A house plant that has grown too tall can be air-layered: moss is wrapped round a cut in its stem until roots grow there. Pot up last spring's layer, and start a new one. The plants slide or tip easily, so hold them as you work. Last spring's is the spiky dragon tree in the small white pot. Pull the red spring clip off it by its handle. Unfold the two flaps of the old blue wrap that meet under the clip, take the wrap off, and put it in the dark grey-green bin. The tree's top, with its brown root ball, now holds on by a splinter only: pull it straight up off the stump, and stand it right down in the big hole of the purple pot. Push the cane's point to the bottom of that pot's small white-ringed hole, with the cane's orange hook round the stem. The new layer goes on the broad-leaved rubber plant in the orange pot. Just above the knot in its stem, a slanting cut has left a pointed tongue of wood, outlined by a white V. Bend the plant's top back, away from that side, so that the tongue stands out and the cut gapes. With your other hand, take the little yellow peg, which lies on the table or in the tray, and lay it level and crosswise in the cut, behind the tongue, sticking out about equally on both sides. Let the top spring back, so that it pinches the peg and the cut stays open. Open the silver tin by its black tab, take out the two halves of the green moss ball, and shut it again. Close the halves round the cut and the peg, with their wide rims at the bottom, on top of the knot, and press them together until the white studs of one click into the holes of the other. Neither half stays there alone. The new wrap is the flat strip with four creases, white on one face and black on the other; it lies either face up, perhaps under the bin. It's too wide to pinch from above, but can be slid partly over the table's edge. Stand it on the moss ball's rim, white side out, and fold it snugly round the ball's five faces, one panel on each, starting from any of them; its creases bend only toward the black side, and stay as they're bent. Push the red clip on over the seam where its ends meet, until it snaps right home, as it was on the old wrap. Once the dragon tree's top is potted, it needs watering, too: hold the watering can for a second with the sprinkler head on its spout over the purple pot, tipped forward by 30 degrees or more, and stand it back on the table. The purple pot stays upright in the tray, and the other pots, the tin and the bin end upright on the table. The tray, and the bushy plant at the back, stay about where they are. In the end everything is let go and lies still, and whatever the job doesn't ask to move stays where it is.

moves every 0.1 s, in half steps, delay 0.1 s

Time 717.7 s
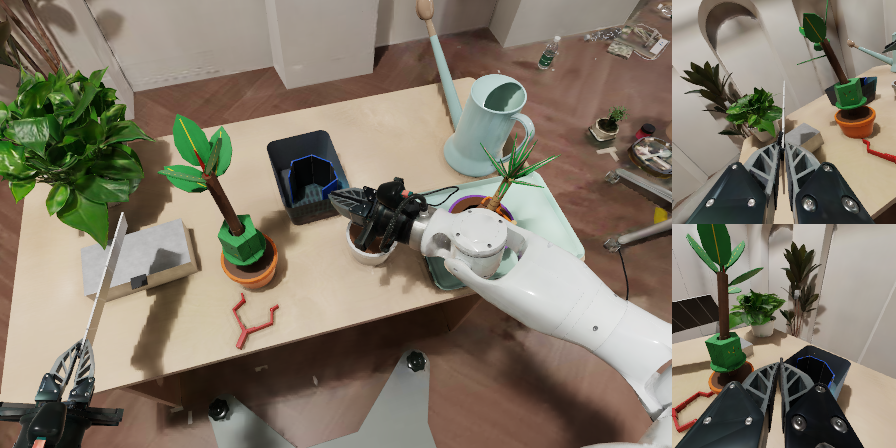C560 R501654352416523549550500587000e610625265 L411651289496517598588548495003e438616153

L494490519505508536498
L492490519505508536498
L494488517506508536498
L492492517506508536498
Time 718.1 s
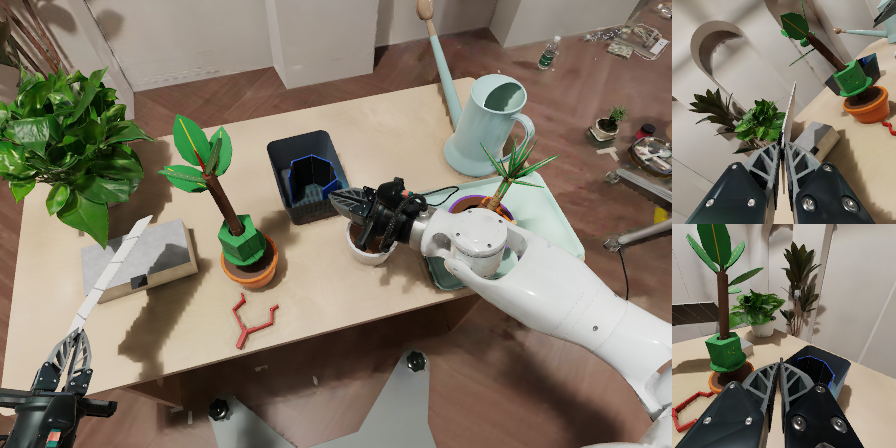C560 R501654352416523549550500587000e610625265 L409649292497512599571570493003e435618155

L492492519506508536498
L492490519506508536498
L492490517505508536498
L492490517504508538498
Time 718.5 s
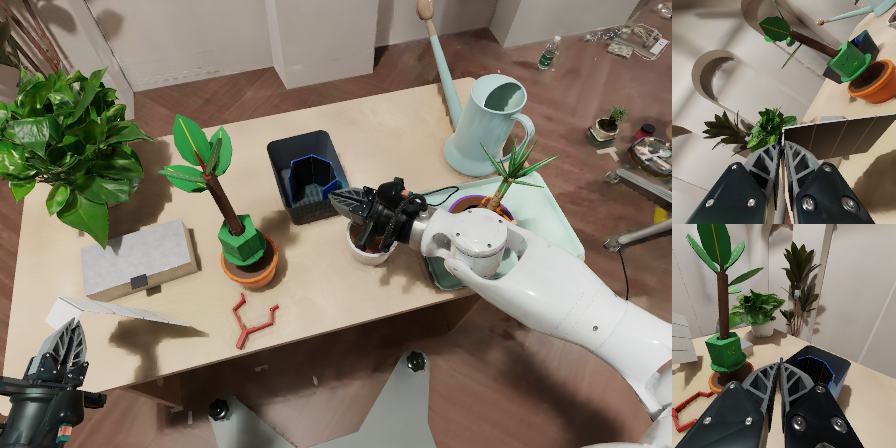C560 R501654352416523549550500587000e610625265 L407647295500509600549587492003e432621158

L490488518506506538498
L493490513506504522498
L499496506
L499500522495498485498
